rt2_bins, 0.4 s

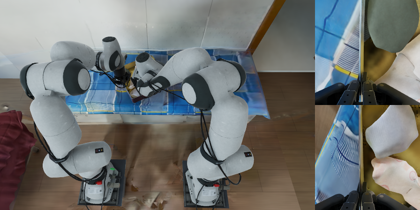R 494 8 203, 6 -10 -99, 88 48 0, 4. L 544 198 207, -13 -7 -99, 48 -88 0, 4. Camera -163 -43 1238, 48 1 -88, 2 -100 -1

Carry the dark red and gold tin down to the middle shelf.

0 126 127 138 125 122 126 255 126 128 138 127 122 126 255
